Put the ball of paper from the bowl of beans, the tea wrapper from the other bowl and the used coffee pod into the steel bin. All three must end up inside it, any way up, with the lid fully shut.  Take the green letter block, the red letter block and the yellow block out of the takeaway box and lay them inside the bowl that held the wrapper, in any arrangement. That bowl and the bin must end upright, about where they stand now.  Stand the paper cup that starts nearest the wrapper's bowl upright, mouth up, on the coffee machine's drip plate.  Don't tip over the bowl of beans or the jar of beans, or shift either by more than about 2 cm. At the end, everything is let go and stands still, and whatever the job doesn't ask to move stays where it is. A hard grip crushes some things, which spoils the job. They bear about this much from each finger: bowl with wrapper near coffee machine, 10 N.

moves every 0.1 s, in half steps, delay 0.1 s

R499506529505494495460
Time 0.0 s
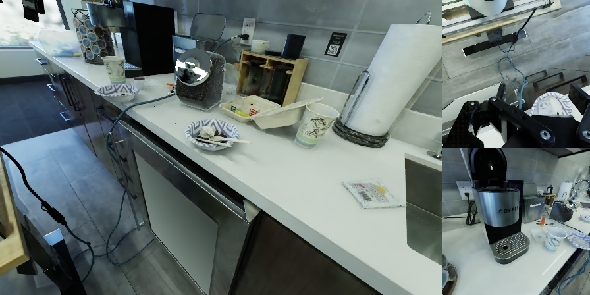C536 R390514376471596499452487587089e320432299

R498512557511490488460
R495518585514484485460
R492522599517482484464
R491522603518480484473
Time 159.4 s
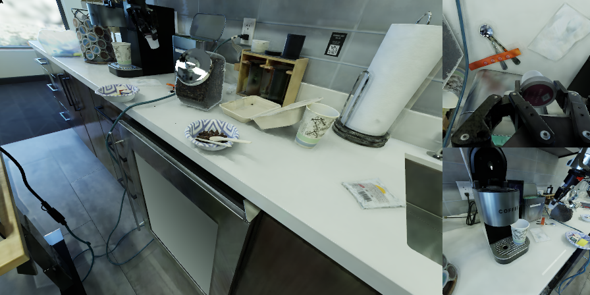C536 R429523464520593531417500556050e357432346

R608442564514522487490
R606446564512520486490
R604448563512520486490
R585462555509516488490
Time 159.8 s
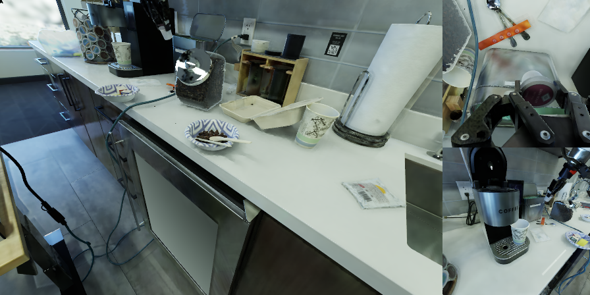C536 R442514471527590535422499562050e361434350

R584470560507516489490
R585474565507516489490
R570482557504512491490
R574490566504512491490
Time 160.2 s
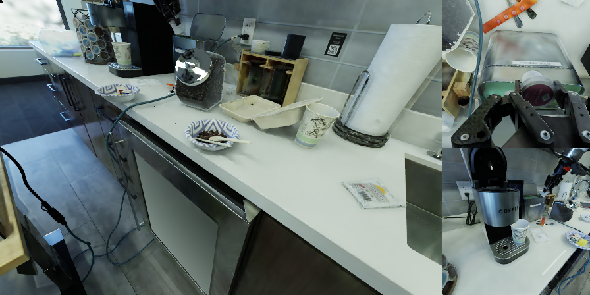C536 R451508477531588537425499566050e365438354

R576498575502510492490
R579512586501508494490
R580526592500508494490
R574550591497506495490
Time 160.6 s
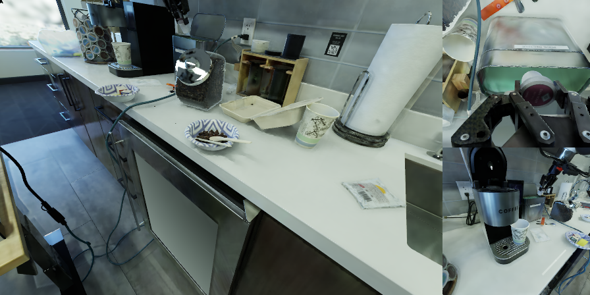C536 R459508484532587537427498568050e371444361

R569566586495506497490
R558580572495504497490
R550586562495504497490
R538562547495504495490
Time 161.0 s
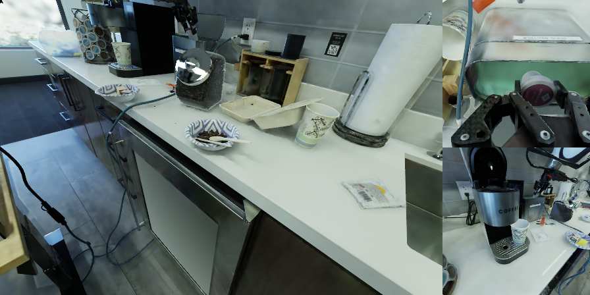C536 R465518492529589534427497569050e378455370

R531556539495504495490
R527546534495502495490
R523544531495502495490
R522536528498502493490
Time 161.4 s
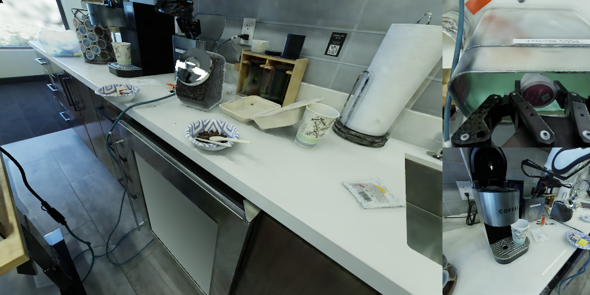C536 R468527495527591532428497569050e382463375

R520534528498502493490
R516530525498502493490
R515526522498500493490
R515524522498500493490
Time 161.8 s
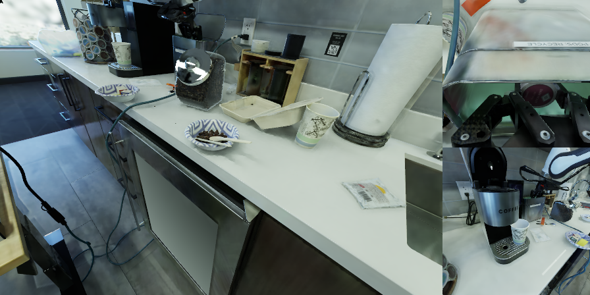C536 R470532496526591531428497570050e384468378

R513522522498500493490
R513522522498500493490
R513522522498500493490
R511520521498500491490
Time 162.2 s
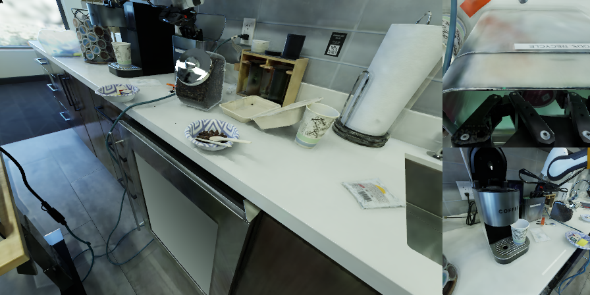C536 R470535497526592530428497570050e385471379

R509514521498500491490
R510508519498500491490
R508504517500500492490
R511502515500500492490
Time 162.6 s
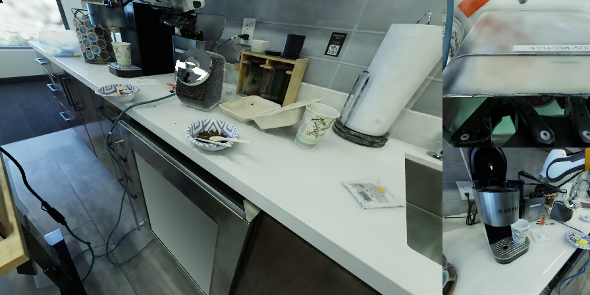C536 R471537497525592530428497570050e385473380

R509504515500500492490
R509504515498500491490
R507504512500500492490
R506502508500500494490
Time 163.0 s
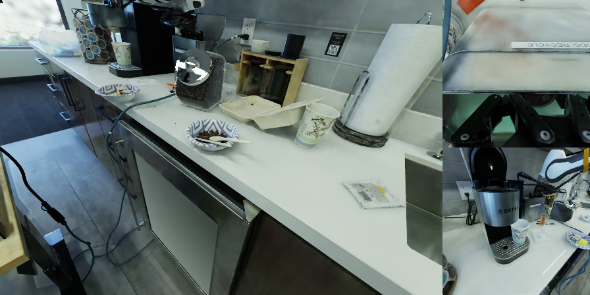C536 R471537499527592529428499569050e385474381

R508500502
R508498500
R506498500
hold
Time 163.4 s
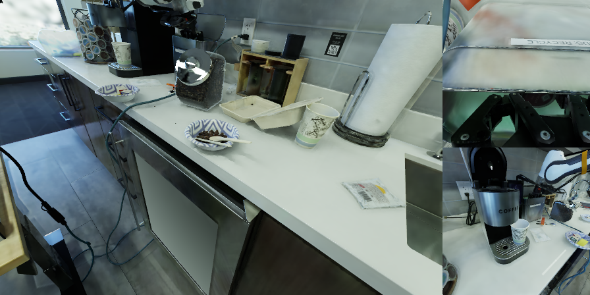C536 R472537499529591529428501569050e384475381

hold
hold
hold
hold
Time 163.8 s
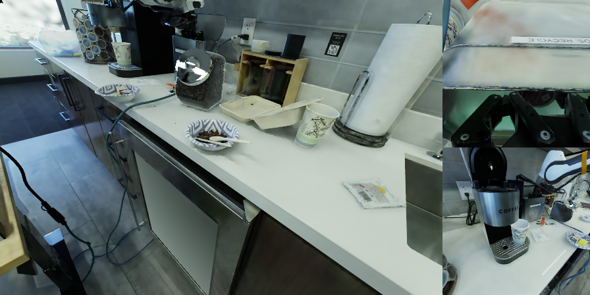C536 R472537499529591529428501569050e385475381

R499500498500500502514
R499500498500500502514
R499500498500500500514
R497500497500500500508
